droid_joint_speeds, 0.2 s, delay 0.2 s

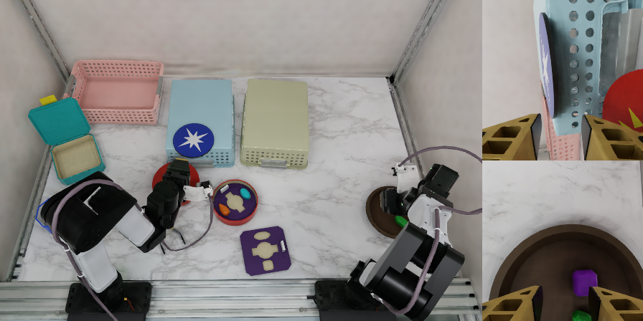R joints -37 70 33 -26 -15 -37, 241 -441 68, 50 -8 -86, 0 -100 10, 35. L joints -37 101 15 70 -27 85, 336 138 89, 95 -17 -25, -24 7 -97, 30. Camera -170 -2 969, 51 -2 -86, -1 -100 1

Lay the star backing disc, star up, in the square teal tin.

[0.00, 0.00, 0.00, 0.00, 0.00, 0.00, 0.63, 0.04, 0.08, 0.09, -0.01, 0.03, 0.00, 0.68]
